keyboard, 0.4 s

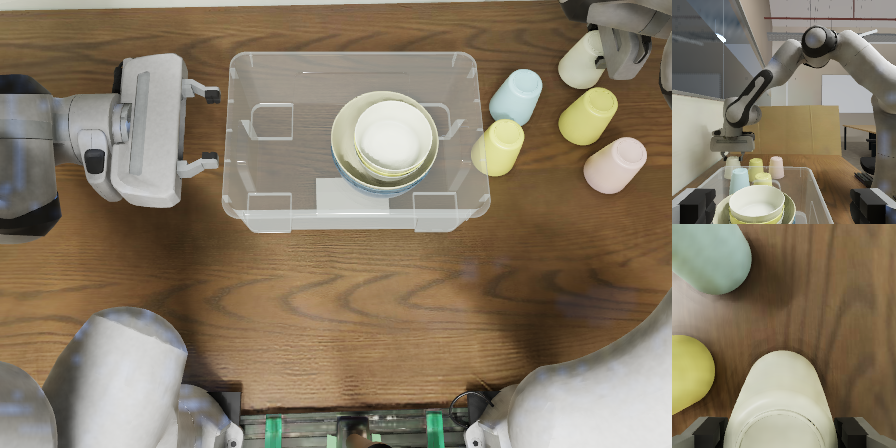R 458 804 597, 0 100 -1, -3 1 100, 59. L -150 633 341, 100 0 4, 4 0 -100, 77. Camera 891, 1 95 32, 100 -1 0

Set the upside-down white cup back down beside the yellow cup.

R> r8 s1 i1 z15
